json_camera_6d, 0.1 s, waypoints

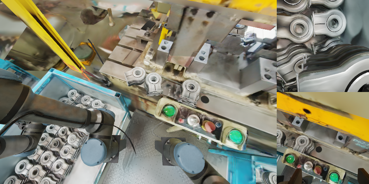R 453 -46 57, 3 -6 100, 100 1 -3, 87. L -696 202 797, -23 29 93, -86 -50 -5, 69. Camera 1055, -2 -41 -91
{"right": {"position": [0.453, -0.046, 0.057], "rotation": [0.005, -0.998, -0.063, 1.000, 0.007, -0.025], "gripper": 0.087}, "left": {"position": [-0.696, 0.202, 0.797], "rotation": [-0.452, 0.814, -0.365, -0.863, -0.503, -0.052], "gripper": 0.069}}

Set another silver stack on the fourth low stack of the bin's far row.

{"right": {"position": [0.453, -0.046, 0.057], "rotation": [0.005, -0.998, -0.063, 1.000, 0.007, -0.025], "gripper": 0.087}, "left": {"position": [-0.717, 0.252, 0.817], "rotation": [-0.414, 0.831, -0.372, -0.881, -0.469, -0.067], "gripper": 0.029}}
